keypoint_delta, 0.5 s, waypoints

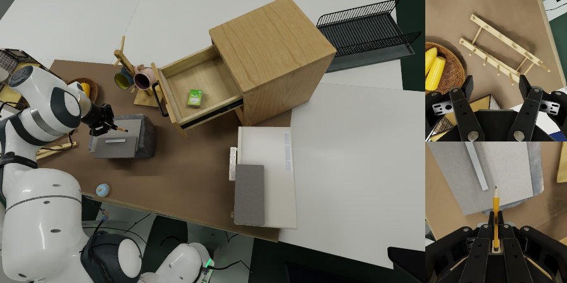R -500 665 326, 4 100 5, 30 -5 95, 8. L -1035 619 363, 1 100 0, -64 0 -77, 70. Camera 921, -14 93 34, 99 15 0

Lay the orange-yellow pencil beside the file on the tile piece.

R439550462498500497484502484 L500500500503500503497500496
